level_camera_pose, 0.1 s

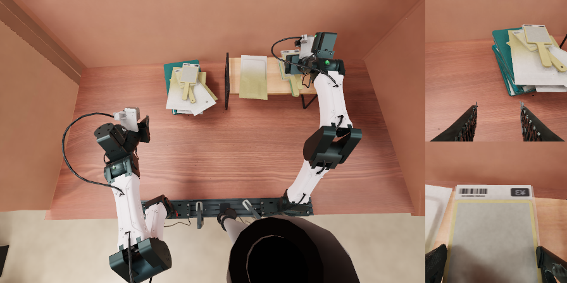R 324 667 559, -6 72 69, 100 0 8, 74. L -277 657 306, 10 44 89, 99 0 -11, 40. Camera 900, -2 95 31, 100 2 0
R581667390494572569600500508074 L431664327510544589599500489040

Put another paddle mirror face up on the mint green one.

R583672392493572569600501509033 L431664327510544589599500489039
